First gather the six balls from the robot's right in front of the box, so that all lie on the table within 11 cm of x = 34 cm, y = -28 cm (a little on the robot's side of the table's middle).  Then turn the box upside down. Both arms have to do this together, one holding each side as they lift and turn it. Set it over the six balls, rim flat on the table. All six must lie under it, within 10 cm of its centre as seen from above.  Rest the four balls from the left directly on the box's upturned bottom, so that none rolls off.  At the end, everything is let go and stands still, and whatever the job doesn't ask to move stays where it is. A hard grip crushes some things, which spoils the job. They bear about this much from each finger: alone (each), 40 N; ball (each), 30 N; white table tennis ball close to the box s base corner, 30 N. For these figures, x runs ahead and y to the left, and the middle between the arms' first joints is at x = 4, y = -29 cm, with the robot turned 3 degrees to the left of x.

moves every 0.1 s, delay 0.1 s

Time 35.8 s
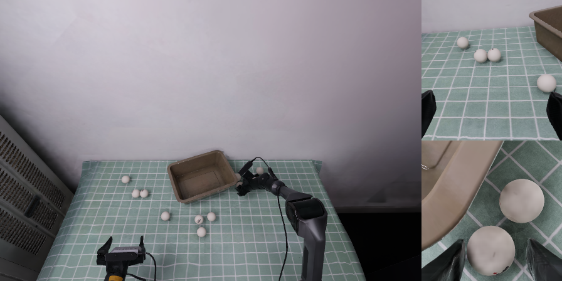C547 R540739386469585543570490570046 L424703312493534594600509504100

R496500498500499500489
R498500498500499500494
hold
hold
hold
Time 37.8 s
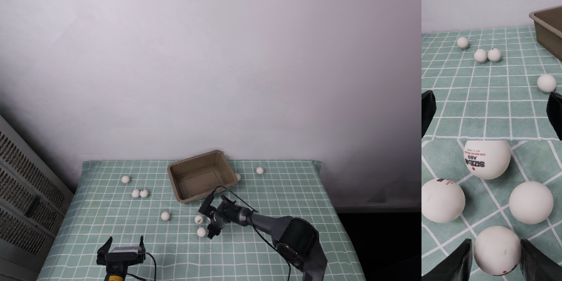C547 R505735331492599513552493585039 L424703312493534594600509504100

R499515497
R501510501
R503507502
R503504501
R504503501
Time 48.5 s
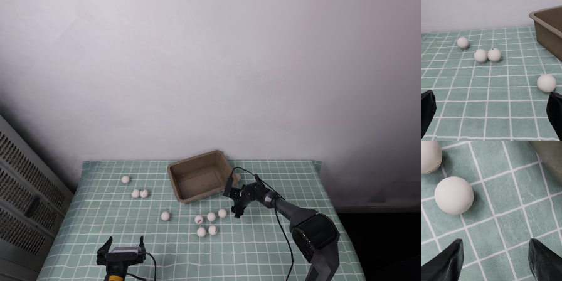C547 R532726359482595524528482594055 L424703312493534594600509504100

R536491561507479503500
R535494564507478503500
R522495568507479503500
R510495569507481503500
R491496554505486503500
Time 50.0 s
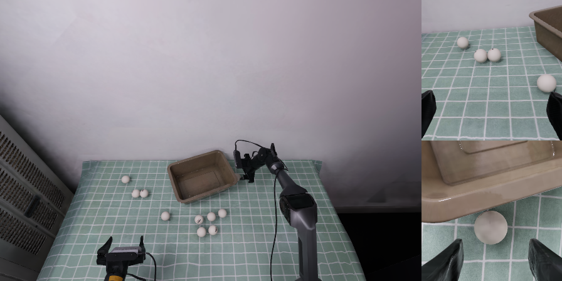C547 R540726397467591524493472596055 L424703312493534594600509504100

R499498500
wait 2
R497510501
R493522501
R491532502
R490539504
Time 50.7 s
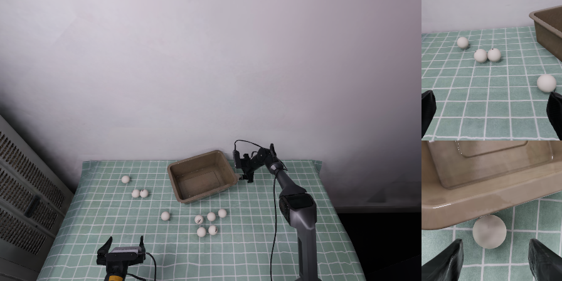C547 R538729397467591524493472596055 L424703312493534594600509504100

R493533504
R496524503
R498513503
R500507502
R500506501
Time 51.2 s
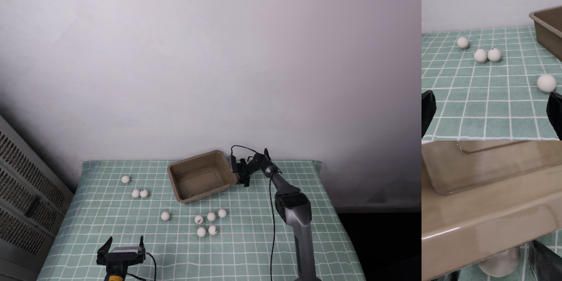C547 R536737397467591523493473596055 L424703312493534594600509504100

R500506502
R500505501501500500496
R500505501
R500505501501500500488
R501504500500501500488
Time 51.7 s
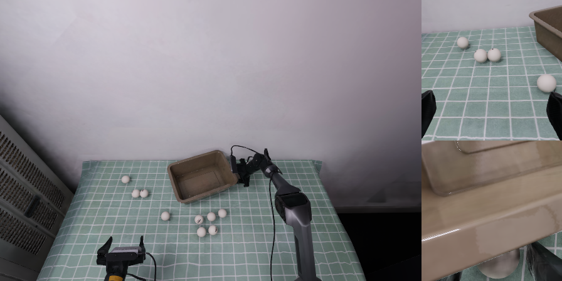C547 R536737398466591524493472596046 L424703312493534594600509504100

R501504500500501500489
R500503500500500500494
R501502500
R501502500
hold
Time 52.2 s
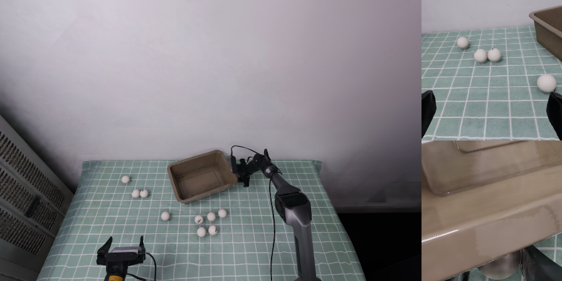C547 R536738398466591524493472596039 L424703312493534594600509504100

R500502499499500500507
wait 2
R508497495
R516493491
R524487476499502499500
R531481465498504499500
R519478448498511499500
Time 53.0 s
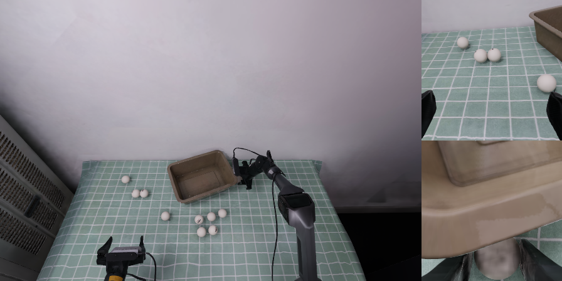C547 R541737390467592521494476597039 L424703312493534594600509504100

R505475437498517500500
R488480431497523501500
R475486430495525501500
R470491436495525500500
R471494442496524499500
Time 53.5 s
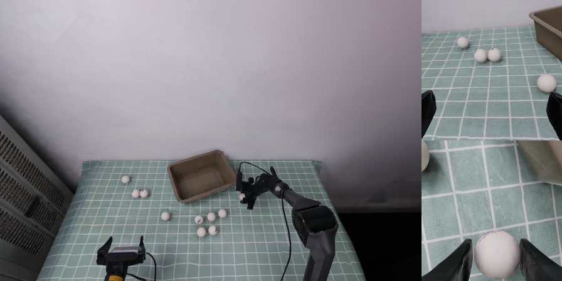C547 R536732360474594520522485596039 L424703312493534594600509504100

R471497448497522500500
R471499450497520500500
R471503458498516500500
R472505465499513500500
R475508478501508501500
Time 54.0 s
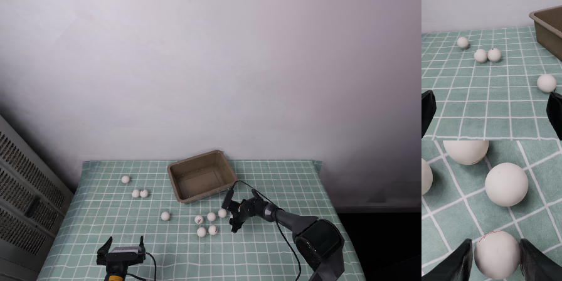C547 R524735338483597518546491588039 L424703312493534594600509504100

R478509487502505501500
R484508496503502501500
R490508501
R495504503
R498504502
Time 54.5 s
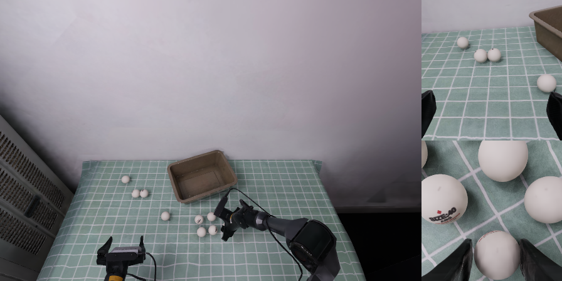C547 R518738334483596521550490586039 L424703312493534594600509504100

R499504501
R499504501
R499503501500499500517
R499503501500499499518
R500501501501499500509
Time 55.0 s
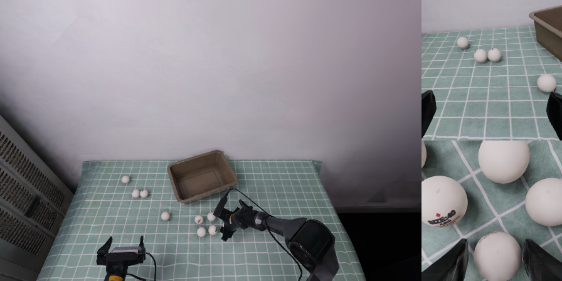C547 R518740334483596521550490586055 L424703312493534594600509504100

R499497502
R499497502
R500497501
R500497501
R500497501
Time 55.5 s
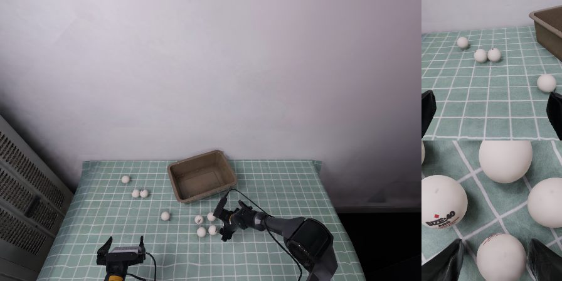C547 R518739334483596521550490586056 L424703312493534594600509504100

R500497501
hold
hold
hold
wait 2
R501491498 L502501500496500498460
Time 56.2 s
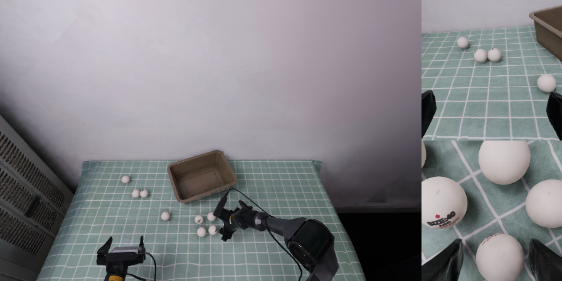C547 R518739335482596522550489586056 L424703312493534594600509504100

R502481497 L503503499492500497460
R506470495498502499500 L507504500486501494460
R509463494496504499500 L511505500481501491473
R511472507489515505500 L517506502476502486487
R513484520482526511500 L522506504472502483500
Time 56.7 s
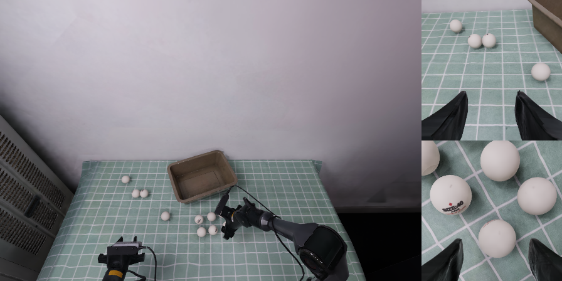C547 R520728334483596520553491585056 L427705312498552585600501502039

R512490530478533517483 L527504509471504480500
R510492533477533521483 L531502513471505477500
R508487538478531525492 L534499521475507475500
R507482542480530528500 L536497527477507473500
R509474550484528532500 L534495536480506470500
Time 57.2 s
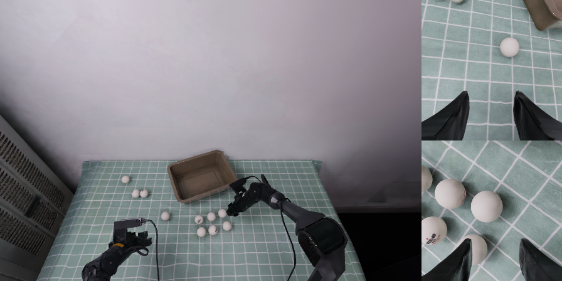C547 R525723350462592507582530549039 L438706319523578558596471501039

R512468555487527534500 L532494542481505468500
R518463559492525535500 L527494551486504466500
R522460562496523536500 L524494557489503465500
R528460563500519535500 L517496561494501466500
R532460563503517534500 L510497563497499467500
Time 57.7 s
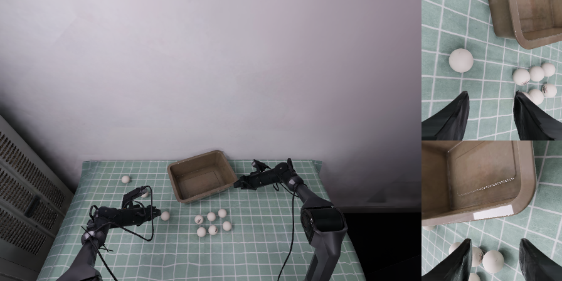C547 R534709376429567521570570514039 L447707341558571540574434510039

R533469565506514531500 L501501564500497468500
R533478567508511530500 L495504563503495469500
R509508558505504522500 L489508561505493472500
R486534547502498515500 L485511559507492474500
R470539528500494509500 L497508545506494482500
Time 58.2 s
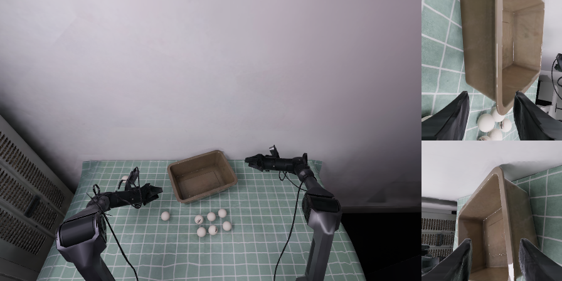C547 R545708402416540537546588510039 L443714368577544547542411516039

R463531515500492507500 L512505531505497489500
R474512506501494506500 L515498515504500494500
R486499502502496505500 L513495507503501496500
R494493500502498504500 L507494503503501497500
R498493501501499503500 L504494502502501498500
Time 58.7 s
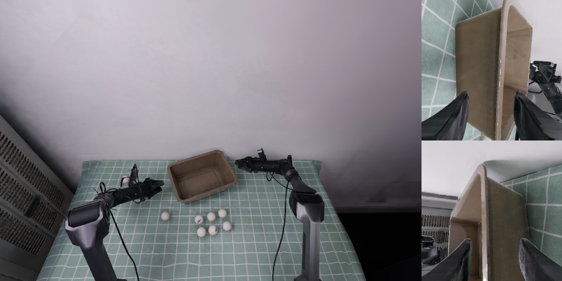C547 R535718406413537532542590511039 L444717375578537551534407515039

R498494500501499503500 L503495501502501498500
R498494500501499503500 L504495501502501498500
R498495500501499503500 L503495501
R499497500 L503496500
L503497500
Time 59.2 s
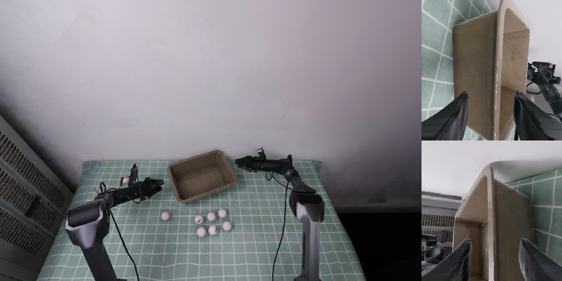C547 R535716406412535531540591513039 L445716375578535552533407514039

L502499499
hold
hold
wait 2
R493501498499498501500 L507502504
R484501496499497502500 L514504507
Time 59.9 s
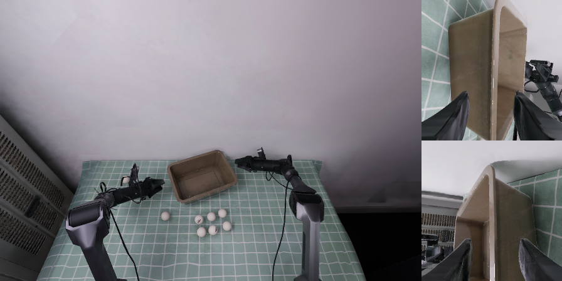C547 R534716406411534531539591513039 L446715375579534551532406513039

R474503497499496502500 L520507512
R467505499499496502500 L521510516
R468505501499497502500 L517511516
R473505503 L513510514
R483505504499500500494 L507507510500498501494
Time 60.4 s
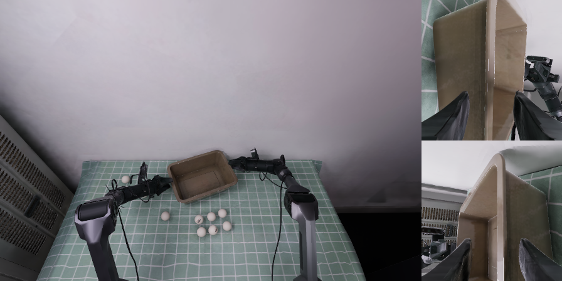C547 R524718405409531526536592515039 L455718380580533550531406513039

R490504505499501499494 L503505507500499501494
R495503505499502499488 L500504505500499502488
R496502504499502499488 L499503504499499502488
R497502503499502499488 L499503503499499502488
R497502502499502499488 L498504503499498502488
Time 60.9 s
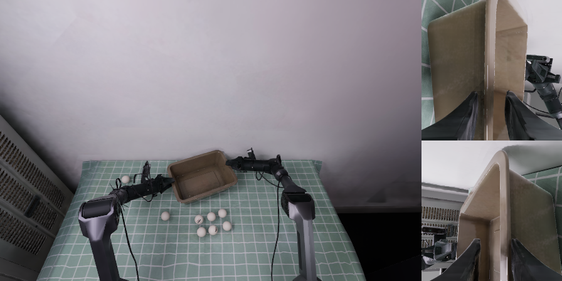C547 R523719406409531526536592514020 L456719381580533550531406512020

R497501502500501499489 L498504502499498502489
R497500501500501499491 L498503502499498501491
R496499500500500500494 L499501501499499501493
R496499499500500500495 L500500501500499500495
R496499499500500500495 L500500501500499500495
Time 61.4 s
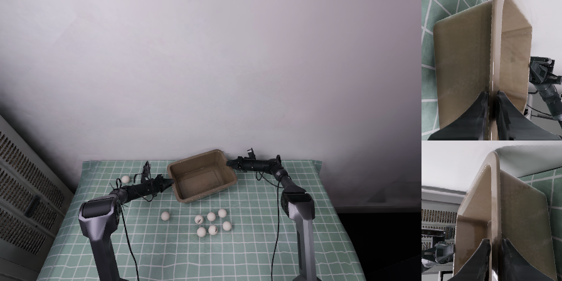C547 R523719407409532527537592513008 L456720382579534551532406513008

R497499499500500500495 L500500500500500501495
R497499499500500500504 L500501500500500501504
R497499499
R497499499
R497498499
R498498499
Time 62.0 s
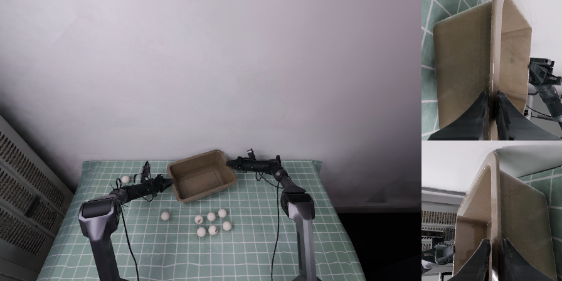C547 R523720407410532528537592512008 L456720382579534551532406513008

R498498499
R498498499
R498498499
R498498499
R498498499
R498498499
R498499499
R499499499
R499498499
R499499499
R499499499
hold
R496494495 L497495497
R493490491499500501500 L495491495500500499500
R487481484497501502500 L488482491499499498500
R483475479495501504500 L482474488498499497500
R475465479486502505500 L473464490493497494500
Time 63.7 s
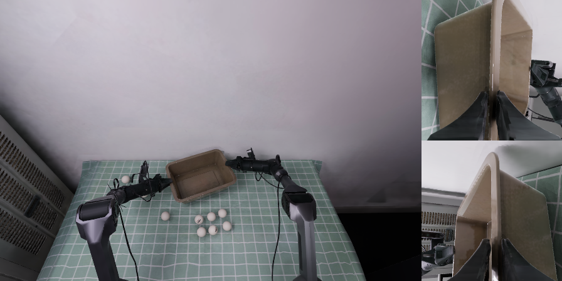C547 R520715404410533529538592511008 L453715380578535552532406513008

R470458481479503506500 L467457494487496491500
R469462489469504507500 L465460503479494488500
R471470496465504506500 L467466510475493487500
R478481502463506505500 L474476514472491487500
R484491504462507505504 L479483514471491487500
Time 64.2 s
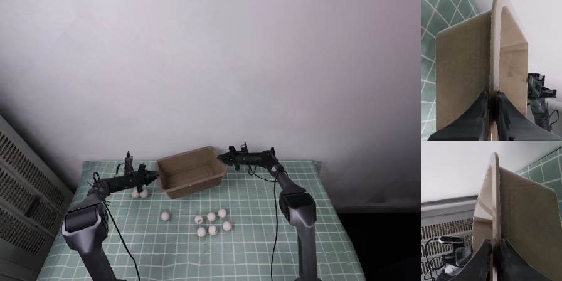C547 R508698402410536526530592476006 L439701382578537551519409537007

R492501503462509507500 L487492513470491487500
R497507503462511507500 L493498511470491487500
R504510502463512507504 L500502509470491487500
R509511502463514507500 L505504507470492487500
R515511500464515506500 L512505503469492486504
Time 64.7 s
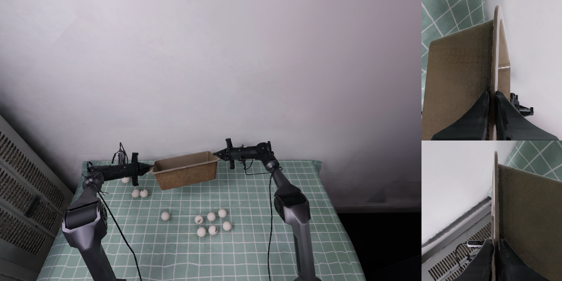C547 R505697404411539522515572432003 L435699389575544548497429570005

R520512498464516506504 L517505499469492485500
R526511494463517506500 L522506494468492484500
R530507494463519506500 L527507489467492484504
R532502492463521507500 L530507484466492483500
R533500488462523507500 L530505481465490481500
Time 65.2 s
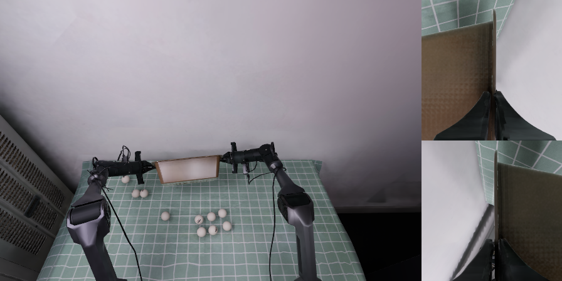C547 R512701399413545519499536407004 L441702388577550541477462589003

R532499481462523507500 L528501476464488480500
R531497477462523507500 L527496473464486479500
R530495474462524508504 L526491470464485479500
R530494471462525508500 L526488468464484479500
R528494467461526508500 L524485466463483479500
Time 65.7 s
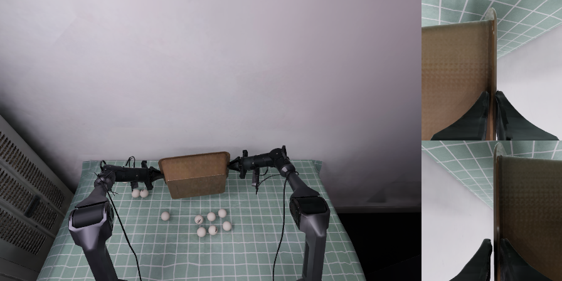C547 R522698386416550519475495403007 L450704376580551532459508591006

R526495462461526508500 L522483466464482480504
R523503459460526509504 L519488465463481481500
R521510457460526510500 L518494463463482482500
R519519457460524510500 L516505460462483484500
R516525458461523511500 L515512459461484484504
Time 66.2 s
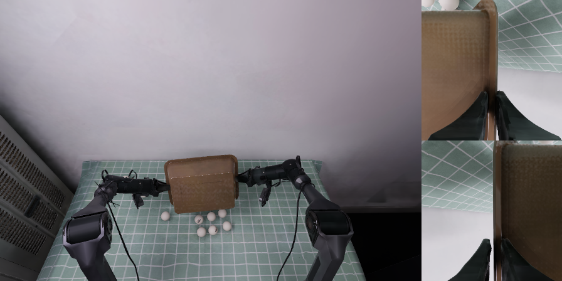C547 R530698366418554519453454425008 L457704359583550525448552568008

R514532461462521510500 L514520459461484486500
R513536464463520509500 L513525459462484487500
R512540470466517506500 L514529460464484489500
R513543474467514504500 L515531462465484491500
R513542481470511501500 L515528467468485494500
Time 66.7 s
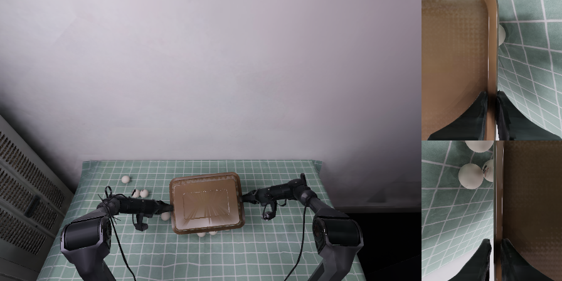C547 R534710350417555513445427459007 L461717340583553517444578528008

R512542484471508500500 L514525472470486496500
R510537488476506499500 L512520479476488496500
R509532490481505499500 L511516484481489496500
R507522493486504500500 L509508492487491496500
R505515496489504500500 L507501497490493495500
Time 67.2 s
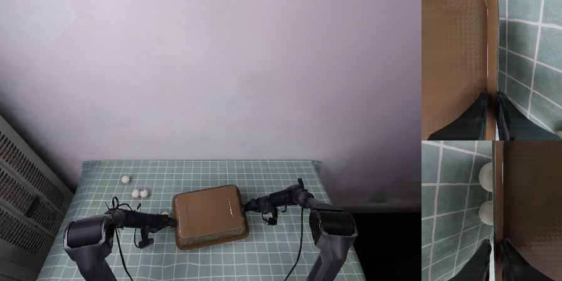C547 R536722346419559503442422477007 L464727331580559513441580503008

R504510497491504501500 L506498500492494495500
R504509498492504501500 L505496501493495494500
R504508498492504501500 L505496501493495494500
R504508498492504501500 L505496500493495494500
R504508498492504501500 L505496501493495494500
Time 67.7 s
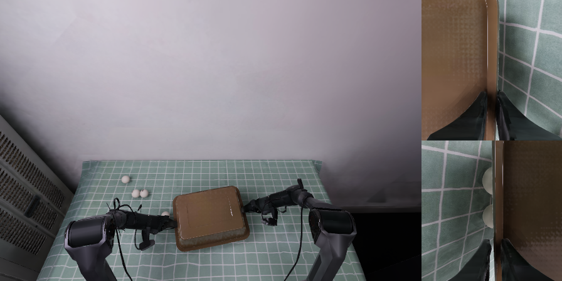C547 R537722346419559503442421479007 L464727331580559513440580501008

R503507498494503501500 L505495500494496495500
R503505498495503501500 L505494500495496495500
R503505498495503501500 L505494500495497495500
R503505498495502501500 L505494500495497495500
R505515497493503501500 L507498499492494493500
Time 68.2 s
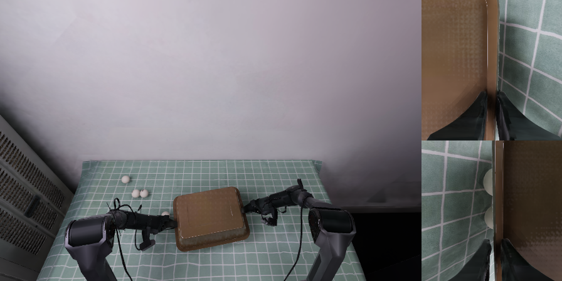C547 R537723345419559502441421481007 L464727331580559513441580500008

R508524496491504501500 L510502498489492491500
R508528497491503500500 L510507495489492492500
R507528497492501499500 L510509492490492495500
R506529499494500498500 L510511490490493498500
R506531500496498497500 L511512489491494499500
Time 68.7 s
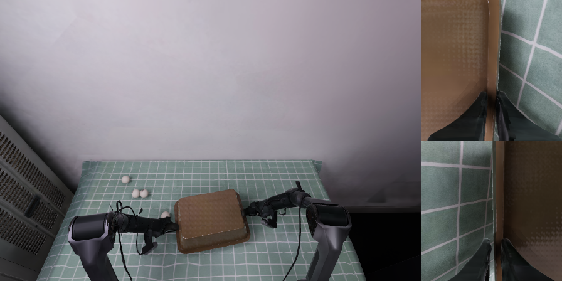C547 R538731345419559498441420489008 L465733329579560514441580489008

R505530501498498496500 L511512490492494499500
R505529501499497496500 L510512491493495499500
R504525501499497496500 L509509493494496499500
R503521500500497497500 L508507494495497498500
R502515499500498497500 L506502495496498497500
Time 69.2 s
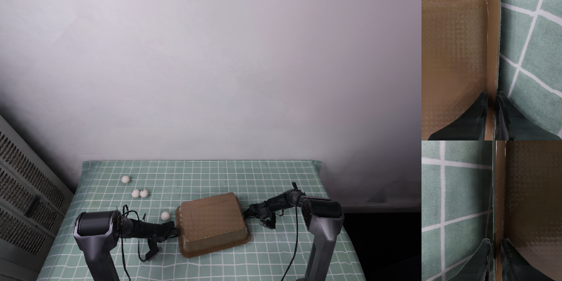C547 R539739346422562495439422490008 L467739326574565515438576481008

R502511498 L506499496497499496500
R502509498 L506497497497499496500
R502508498 L506497497497499496500
R502508497 L506497497497499496500
R502508497 L506497497497499496500
R502508497 L506497497497499496500
R502508497 L506497497497499496500
R504508498500498499514 L504496496497499496514
R506507498500498499510 L502496496497499496511
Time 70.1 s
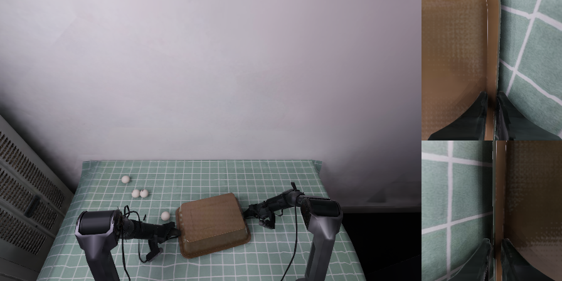C547 R539740346422563496438423488012 L467739326574565515438576480012

R510504499499498499505 L497495495497500497505
R511502496 L492496493
R515498498498499500500 L487494493500501500500
R518494501499500500500 L483492492501502501500
R521491503500501499500 L483491493502502502500
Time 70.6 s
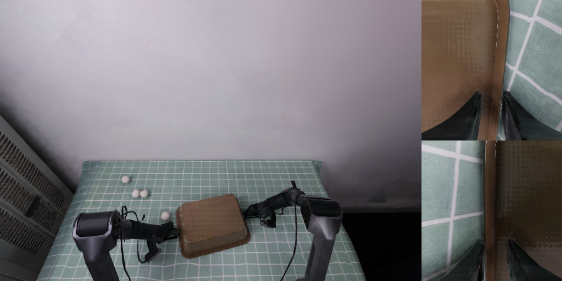C547 R540738346422563493439423483018 L465737325575565515438576480018

R522488505501501498500 L483490493501503502500
R519493504 L489493493
R515498502 L493496494
R513502501499503499500 L497497497
R512503501499503499500 L498498498
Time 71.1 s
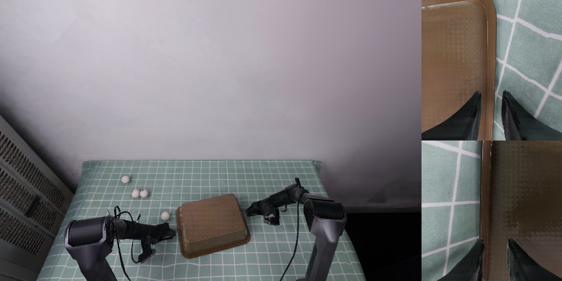C547 R542735347423563493439423481018 L461736324573567514435574483018

R512503501498503499500 L498498498
R512503501498503499500 L498498498
R510503501498503499500 L498498498
R506503500 L499499499
R503502500
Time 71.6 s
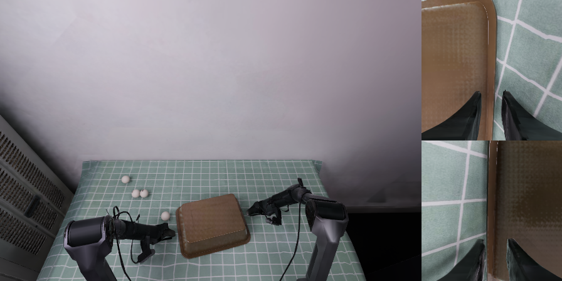C547 R545735347423564494438424483018 L461735323574566513436575483018

R501502499
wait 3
R505494500 L495491500503502500500
R511487501 L490482500506504500500
R524480507503503496500 L483473497511510502500
R535473515507505492500 L478469494513514504500
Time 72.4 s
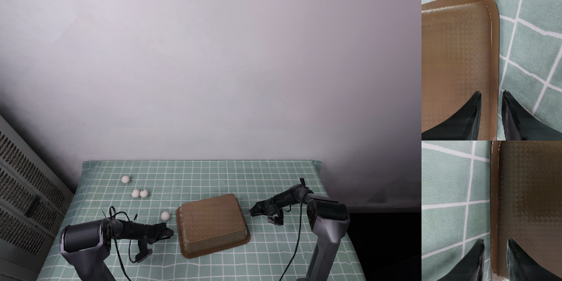C547 R549733347424565495437424485018 L458730323574565514436576490018

R550467516511508488500 L483481493516523509500
R560464513512510487500 L491495492518531512500
R554470503510509488538 L494503495521536514538
R544478495508506490538 L496506497522539515538
R524488494504503494523 L495506500523540515523
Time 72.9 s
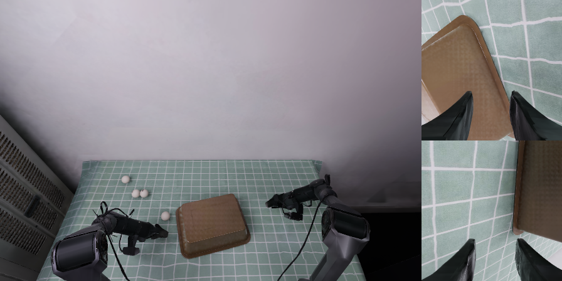C547 R570721351436576513423437485052 L453726320568573502431563535051

R509495495502501498500 L494506504523539515500
R501498497 L491505508523539515500
R499497498 L490505511523540514500
R499497499 L490503514523540514500
R499497499 L491502516523541514500
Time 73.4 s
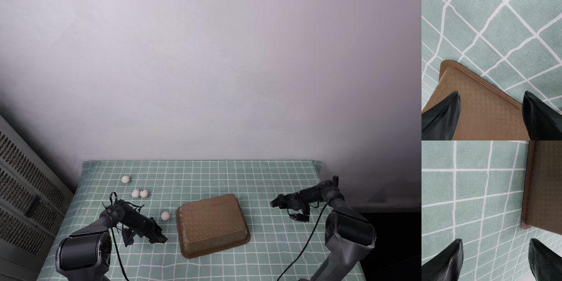C547 R573721350437577514422439485055 L450728321552585490455536582055

R499497499 L491501519523541514500
R499498500 L492499521523541513500
L493497524523541513500
L494495527522542513500
L495492530522542513500
